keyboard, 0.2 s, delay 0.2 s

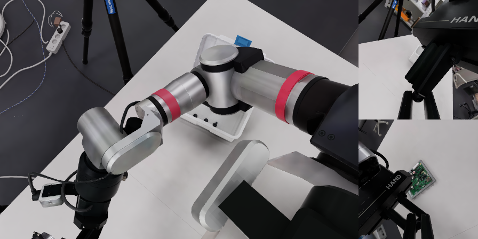R -207 645 -30, -34 75 -57, -17 55 82, 6. L -199 667 -51, 36 30 88, 78 -61 -11, 14. Camera 940, 0 95 31, 100 0 0

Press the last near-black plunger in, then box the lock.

R> a1 l1 x6 L> x14
